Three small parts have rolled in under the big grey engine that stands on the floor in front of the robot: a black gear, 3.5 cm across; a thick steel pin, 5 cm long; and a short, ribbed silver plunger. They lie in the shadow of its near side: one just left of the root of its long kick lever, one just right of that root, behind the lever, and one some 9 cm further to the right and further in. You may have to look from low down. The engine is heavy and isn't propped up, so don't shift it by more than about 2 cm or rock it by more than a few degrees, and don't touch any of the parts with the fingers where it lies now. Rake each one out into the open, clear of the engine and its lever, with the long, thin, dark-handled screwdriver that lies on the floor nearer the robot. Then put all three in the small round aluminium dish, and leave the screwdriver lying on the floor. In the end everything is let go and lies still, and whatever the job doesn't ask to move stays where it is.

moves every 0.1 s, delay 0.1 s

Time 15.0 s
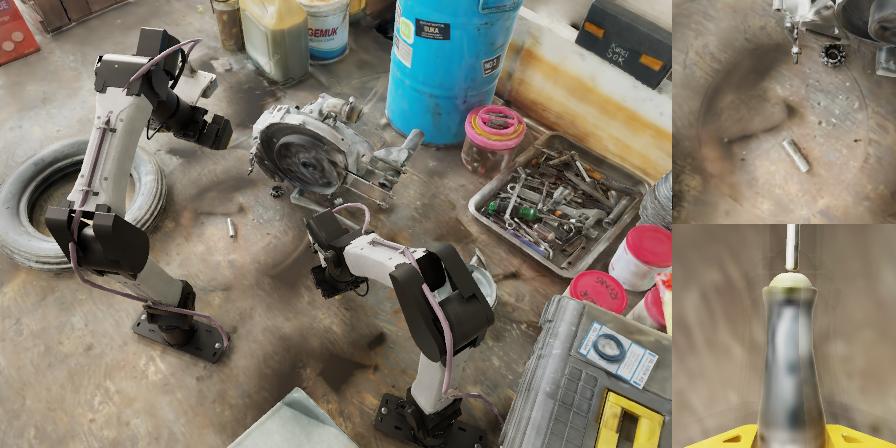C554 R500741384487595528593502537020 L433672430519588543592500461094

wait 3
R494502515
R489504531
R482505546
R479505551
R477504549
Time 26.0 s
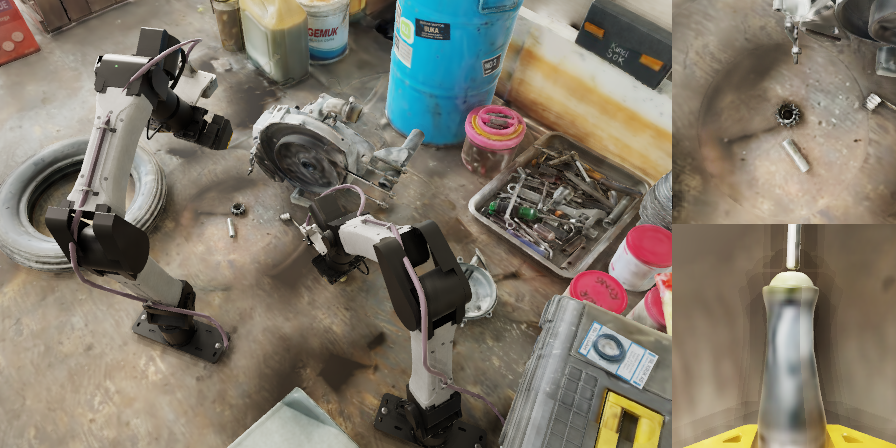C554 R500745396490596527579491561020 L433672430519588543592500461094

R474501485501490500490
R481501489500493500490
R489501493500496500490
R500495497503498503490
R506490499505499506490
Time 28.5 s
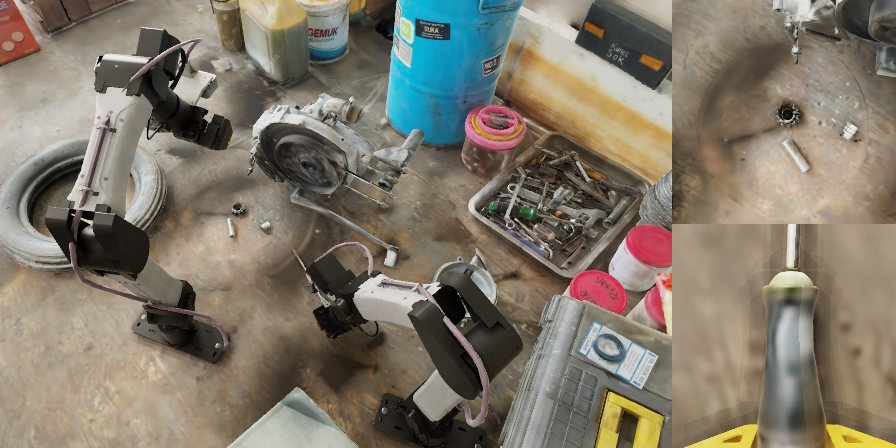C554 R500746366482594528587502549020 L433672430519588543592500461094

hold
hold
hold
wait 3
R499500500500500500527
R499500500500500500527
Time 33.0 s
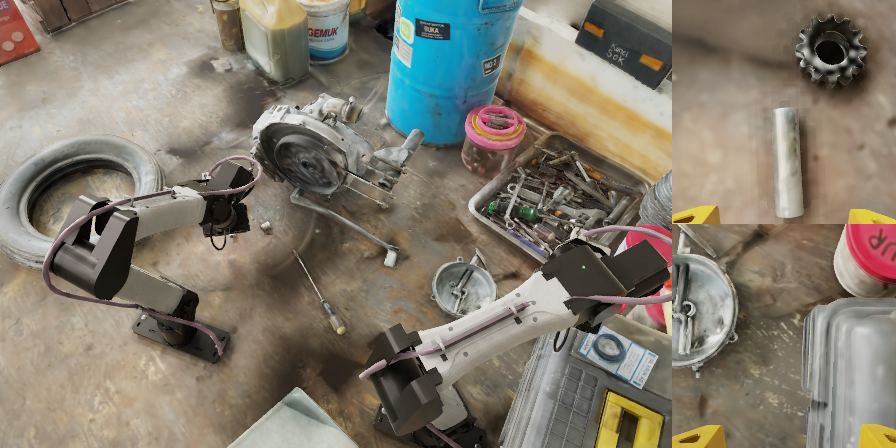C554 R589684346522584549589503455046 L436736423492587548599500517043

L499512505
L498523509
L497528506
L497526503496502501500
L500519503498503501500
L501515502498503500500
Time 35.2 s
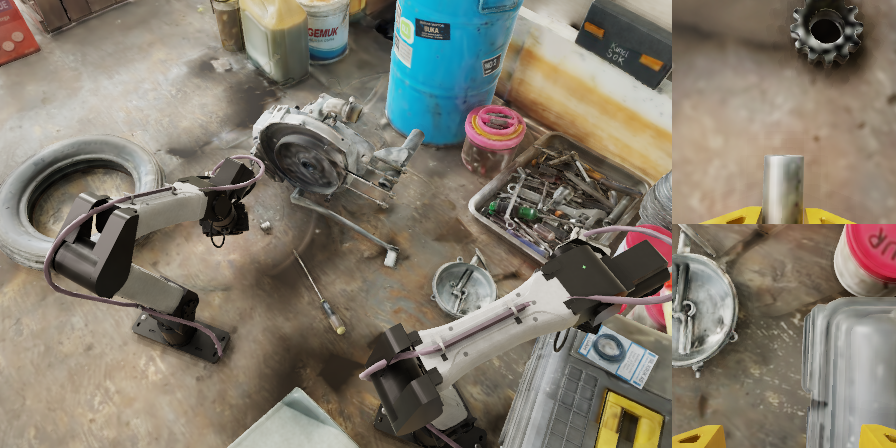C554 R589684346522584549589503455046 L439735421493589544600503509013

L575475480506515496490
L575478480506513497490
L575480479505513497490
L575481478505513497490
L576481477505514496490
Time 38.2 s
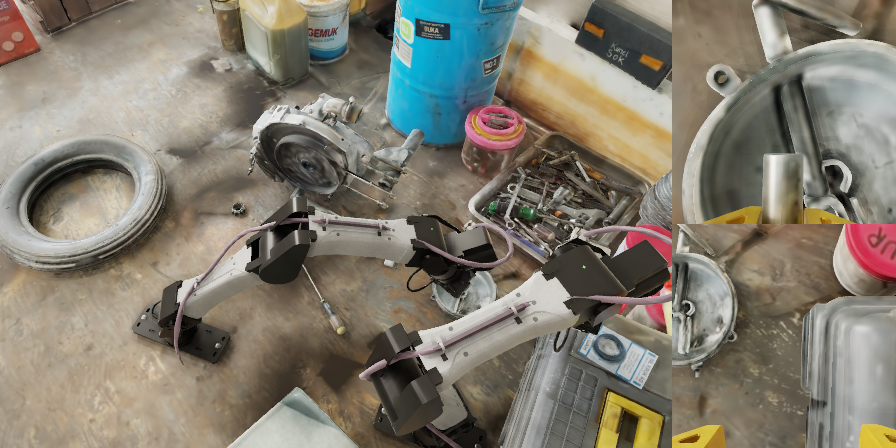C554 R589684346522584549589503455046 L563733387539586533563501422013

L501498498
L501498499
L501498500
hold
hold
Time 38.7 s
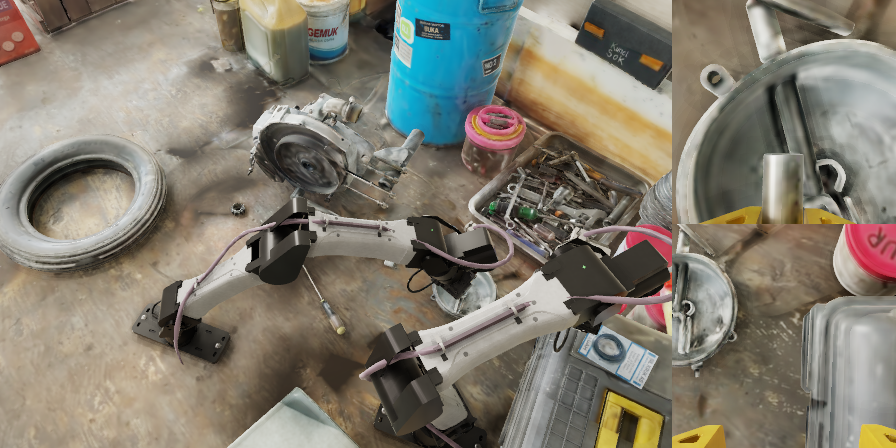C554 R589684346522584549589503455046 L563733386540586533563500422013

L501508499
L502517497
L500522497
L493530497499499504490
L490529498499499506490
L490524499499499506490
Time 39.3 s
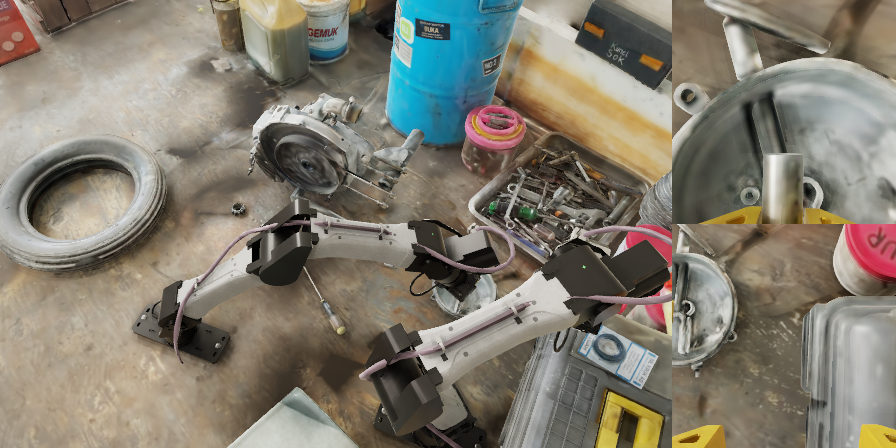C554 R589684346522584549589503455046 L566734386544584533562498422013

L491517500499499504514
L491514500499499504512
L491514500499499504509
L491513500499499504500
L493511500499499503500
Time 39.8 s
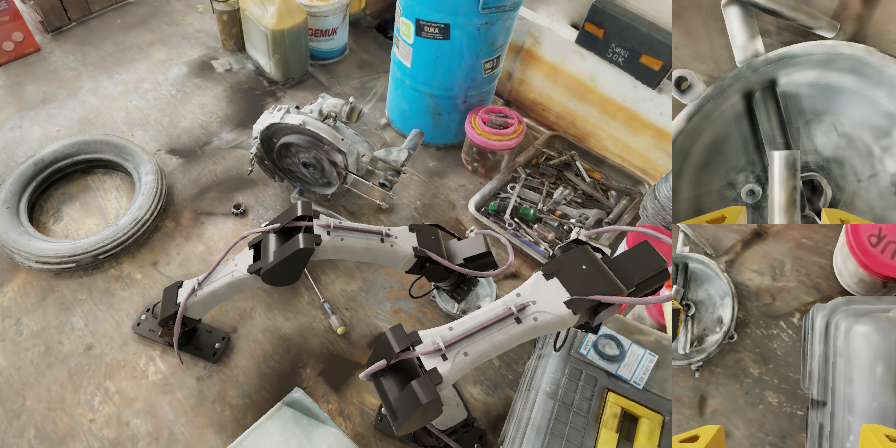C554 R589684346522584549589503455046 L566737386543584533562499422025

L495507500
L496483499
L497460499
L493442501
L494431503501499492500
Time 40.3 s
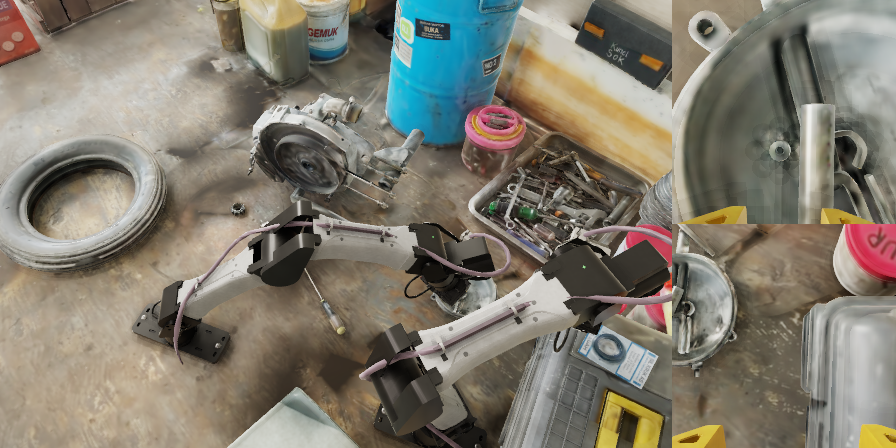C554 R589684346522584549589503455046 L560737385534588532563503422025

L466442509502498493512
L444449515502498492512
L428460518502498493515
L423468524502497494510
L422476525502498495513
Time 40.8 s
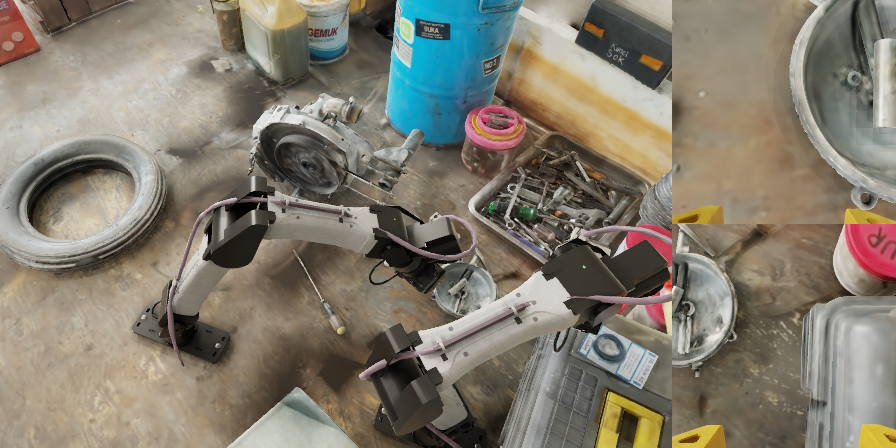C554 R589684346522584549589503455046 L541726387537587533564501424043

L424480523502499495509
L426482524503500496510
L427484526503500496506
L430488530503500496506
L431492532503501496500
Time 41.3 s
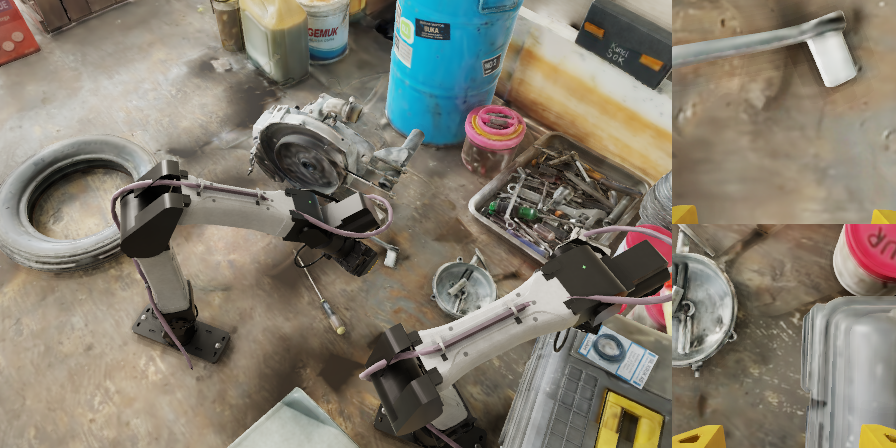C554 R589684346522584549589503455046 L507723397537586536569501427060

L433496535503502496500
L434498536503504497500
L435500536503505497500
L437502535503506497500
L439502534503508497500
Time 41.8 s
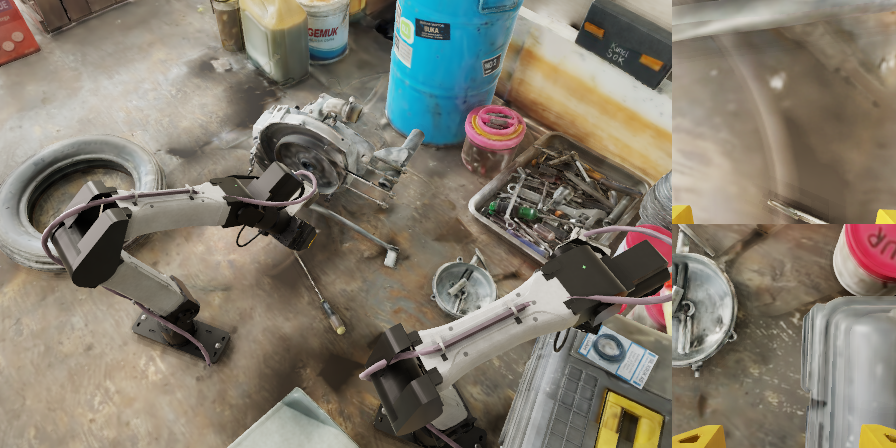C554 R589684346522584549589503455046 L475726414535585540575500434062

L440503533504509497500
L442502533505510497500
L443501533506511497500
L449504533505512497500
L454507533505512497500
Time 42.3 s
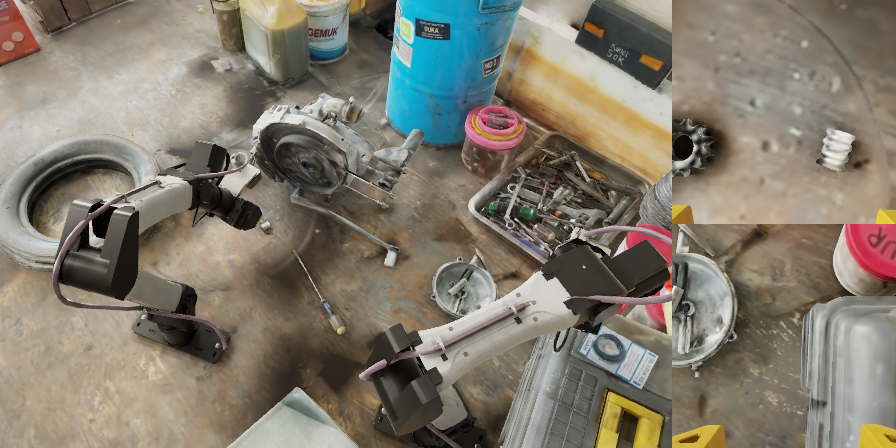C554 R589684346522584549589503455046 L444731430534585540579498438062

L477506530508512497500
L496505529510511497500
L506499519508509498500
L506495511505506498500
L504490509505504498500
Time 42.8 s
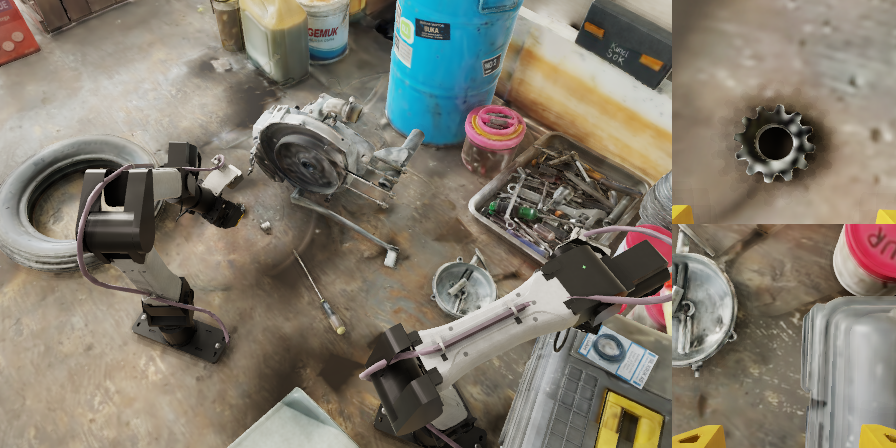C554 R589684346522584549589503455046 L435739437538584538574497433062

L503489509505503498500
L503489508505503499500
L503489509505502499500
L502490508505502499500
L501491507504501499500
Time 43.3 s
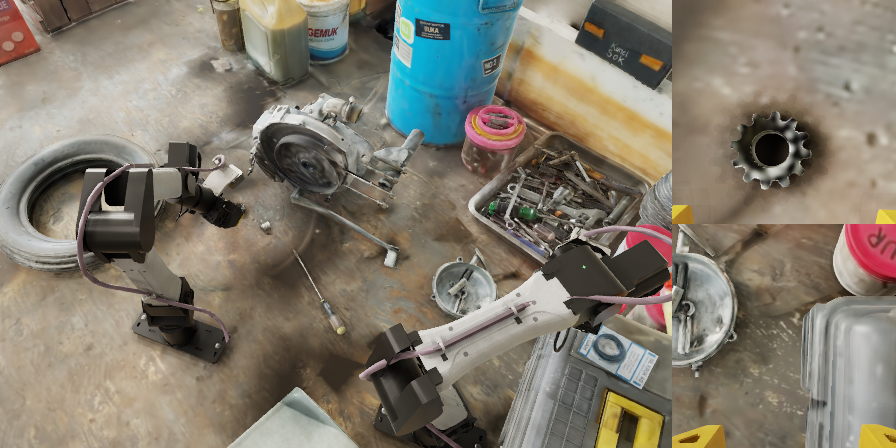C554 R589684346522584549589503455046 L435739437539583539573498431062

L501492505
L500494504
L499496503
L499497501
L499498501
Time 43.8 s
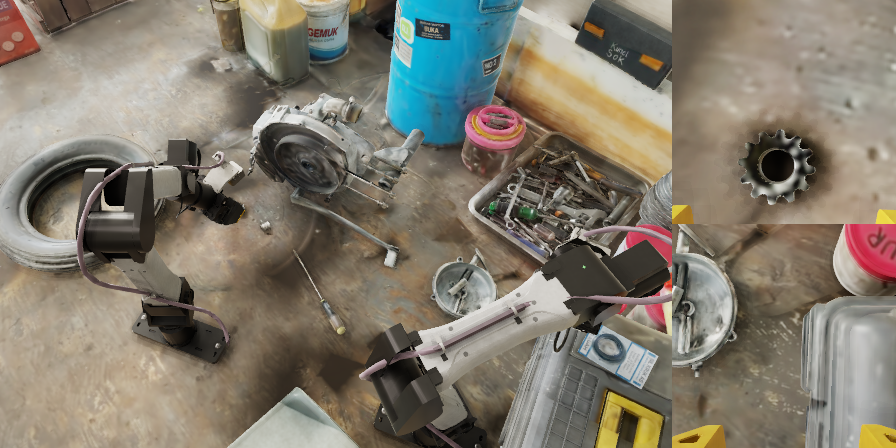C554 R589684346522584549589503455046 L436737439541582540572499430062

L499498501
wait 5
L503511504
L506522508
L507532504496500500500
L507539495492499500500
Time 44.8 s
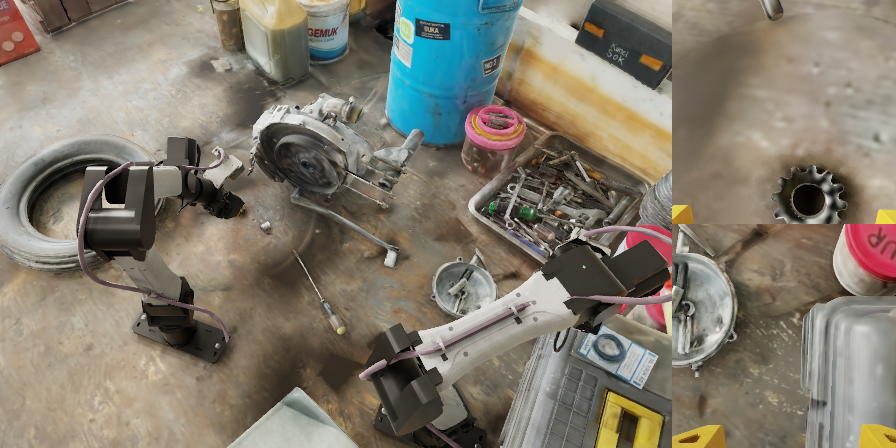C554 R589684346522584549589503455046 L436737444541579547572504431062

L507535491492499501500
L505533487492499501500
L503531484491499501500
L501527482491499501500
L502520484491499501460
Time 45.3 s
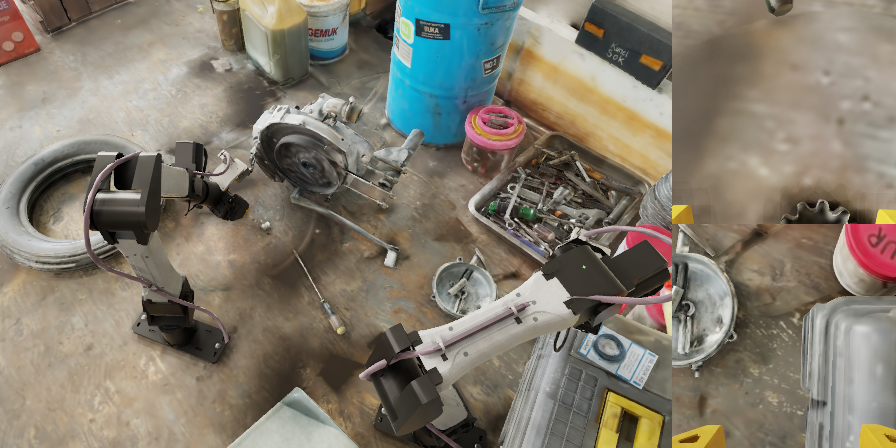C554 R589684346522584549589503455046 L438742447541578547572504431062

L502516485492499502460
L502516485492499502460
L502515487493499502478
L501515488493499501495
L501514488494499501500
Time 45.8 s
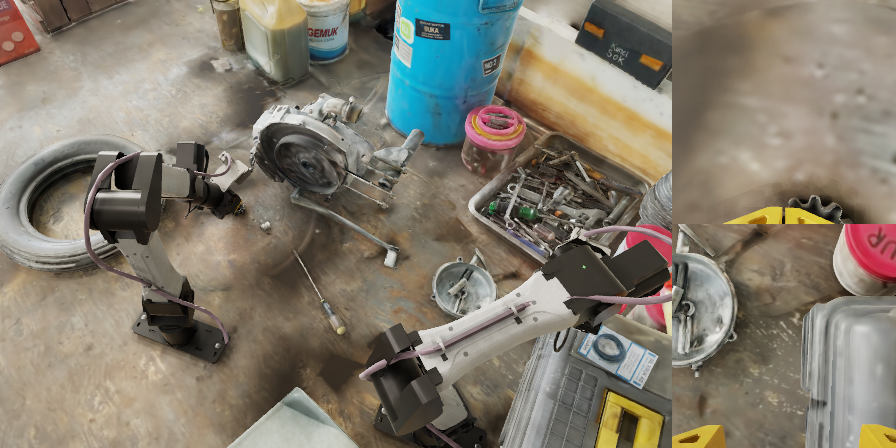C554 R589684346522584549589503455046 L438743446541579546572503431000

L501514488494499501500
L501514488494499501500
L500493485494500501500
L498472482494500501500
L511457482500502501500
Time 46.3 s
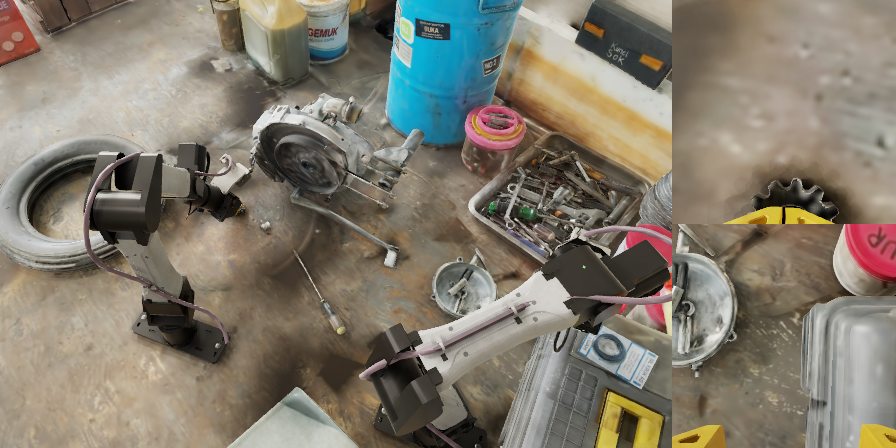C554 R589684346522584549589503455046 L438744441540583539572497431000

L524448491508504500500
L545457484508508500500
L556470473505509500500
L563479466503508500500
L562484462501506500500
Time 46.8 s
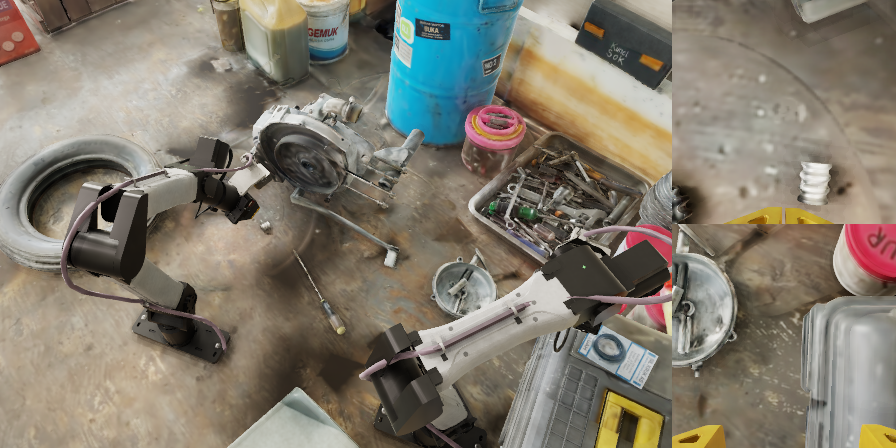C554 R589684346522584549589503455046 L455730430545582535562499421000

L560489459499505501500
L558490460499504501500
L560486464501503501500
L564482468502503500500
L566484471502502500500
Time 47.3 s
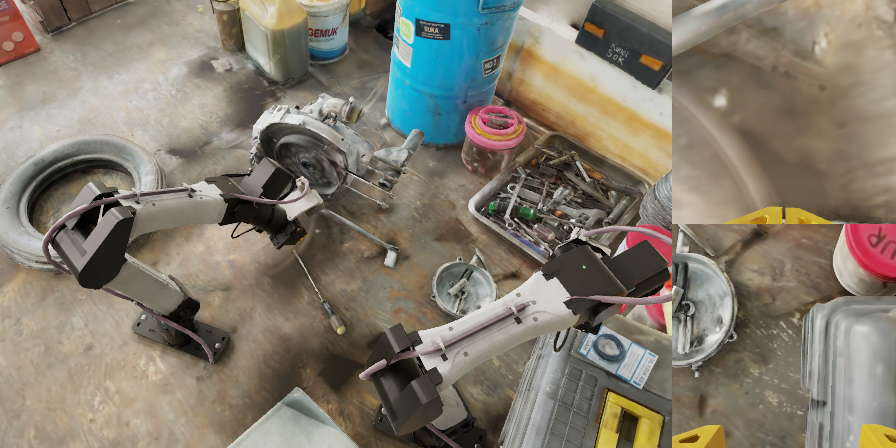C554 R589684346522584549589503455046 L484726409550583524545499411000

L567488473501502500500
L569491478501502499500
L572493481502503499500
L576496485502504499500
L579498487502505499500
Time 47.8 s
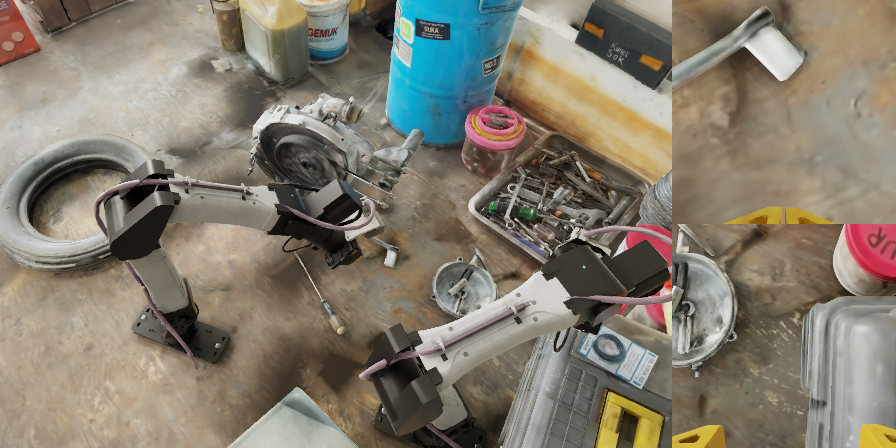C554 R589684346522584549589503455046 L510724395551584518535498406000

L581501490502505499500
L581503490502506499500
L581504490502506499500
L581504490501507499500
L581504489501507498500
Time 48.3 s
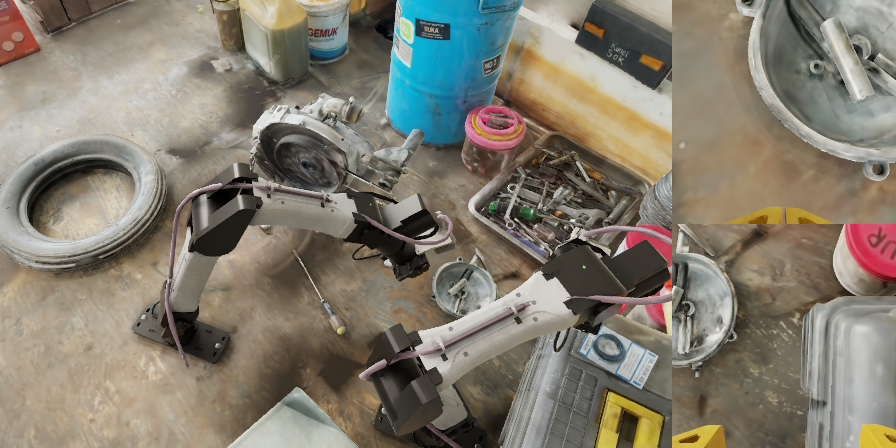C554 R589684346522584549589503455046 L544727388552585512525499403000

L581506489501508498500
L563511492501506498500
L548516497502505497500
L524512500501503498500
L513506501501502499500
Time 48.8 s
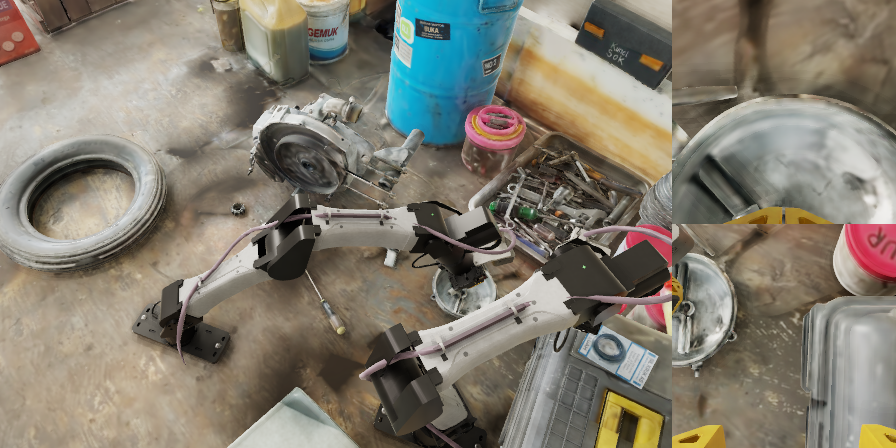C554 R589684346522584549589503455046 L574732385552585509518499402000

L506499500
L506497500501502498500
L504500500
L503502500
L503502500
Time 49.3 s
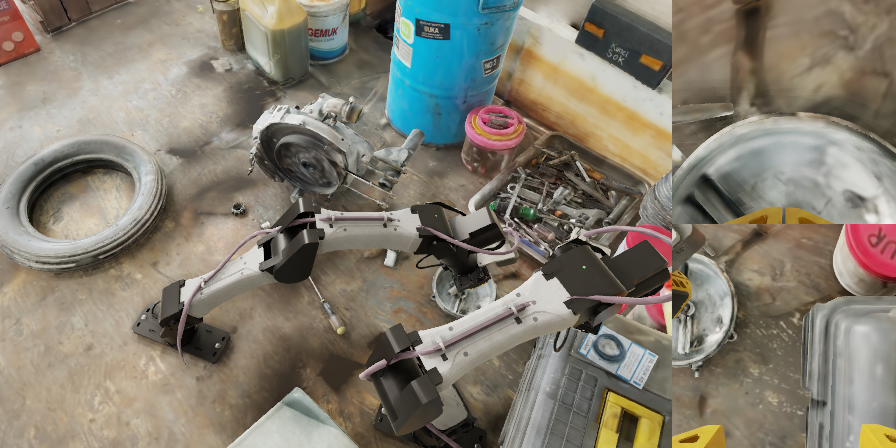C554 R589684346522584549589503455046 L575733385553584509518500402000

L503502500
L503502500
L502500500
L502499500
L501498500
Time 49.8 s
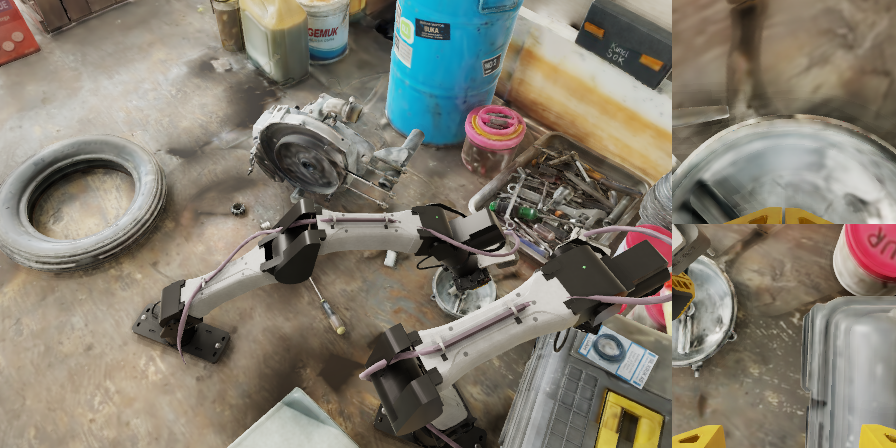C554 R589684346522584549589503455046 L576734385553584509516500401000

L501498500
hold
hold
hold
hold
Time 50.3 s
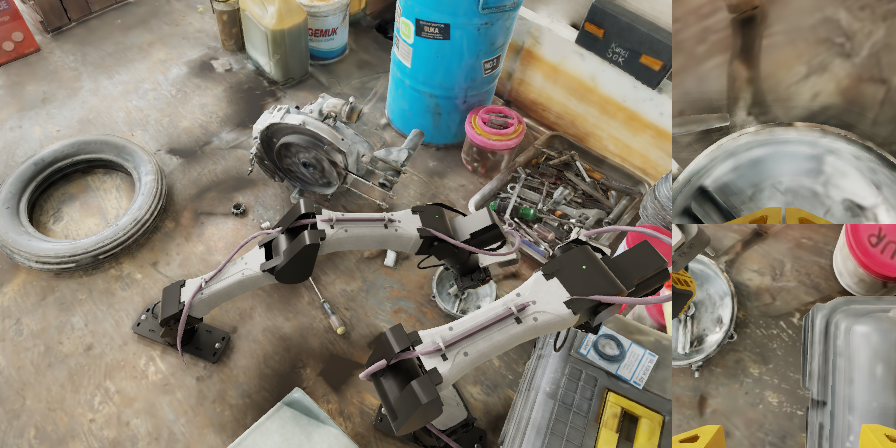C554 R589684346522584549589503455046 L576733385554584509516500401000

hold
L487484499500500501514
L475468498500499500506
L451464502500497500509
L437454508501495495505
L426454514502494493519
L419464520502492494514
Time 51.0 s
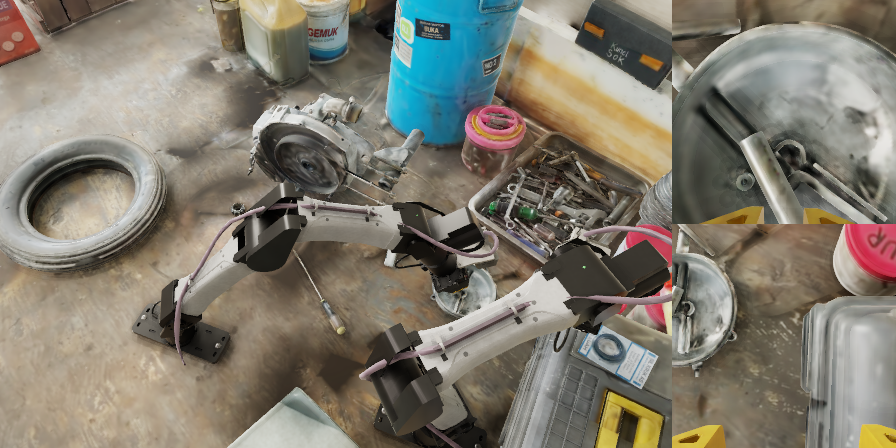C554 R589684346522584549589503455046 L561729383552585509517500401017

L415477524501490496520
L413486523501490498514
L415488521501491497518
L416487521502491496512
L418489524502492496513
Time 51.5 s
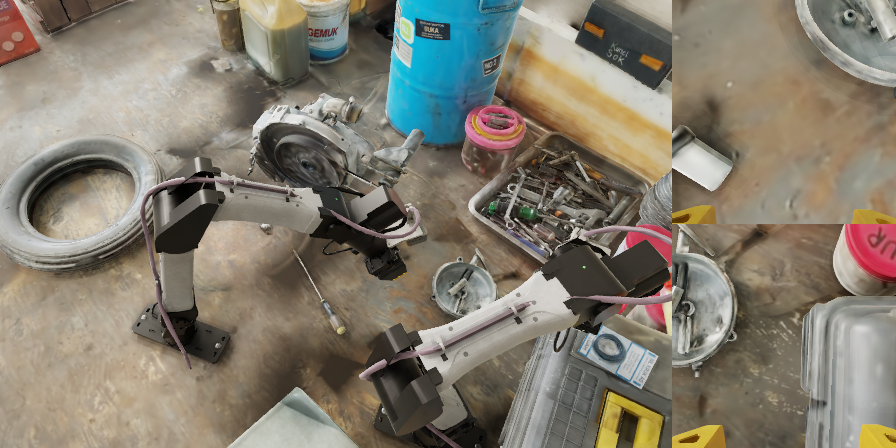C554 R589684346522584549589503455046 L528723392554583516528500404049

L419493526502493496508
L421499529502494497507
L422503529502495497500
L425507530502496497500
L427509530502497497500
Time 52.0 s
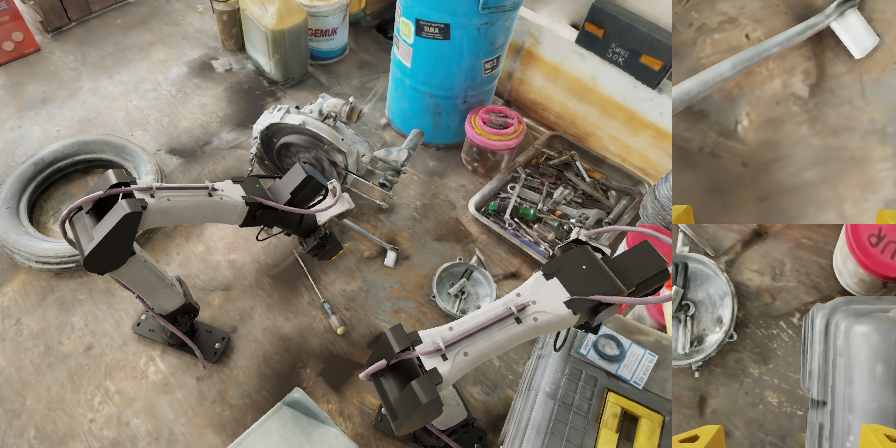C554 R589684346522584549589503455046 L494721406554580525542500409062

L429511530502498497500
L431512529502499497500
L432512527502500497500
L433513525502502497500
L435513524502502497500
